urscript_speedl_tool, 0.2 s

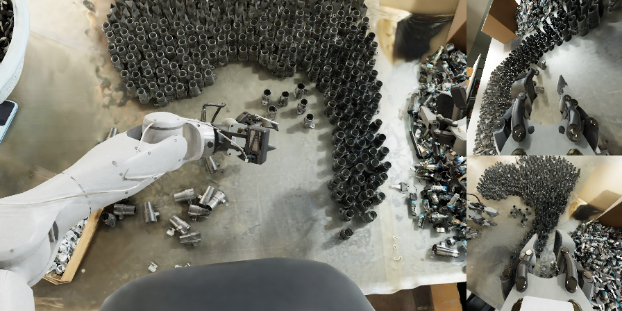R 363 690 315, -40 50 77, 89 0 45, 31. L 83 845 318, 90 40 20, -8 58 -81, 40. Camera 935, 0 95 31, 100 0 0

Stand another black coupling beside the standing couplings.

speedl(in_tool([0.000, 0.000, 0.000, 0.00, 0.00, 0.00]), a=5) # right
rq_move(189) # right
speedl(in_tool([-0.015, 0.035, -0.070, -0.26, 0.08, 0.64]), a=5) # left
rq_move(170) # left
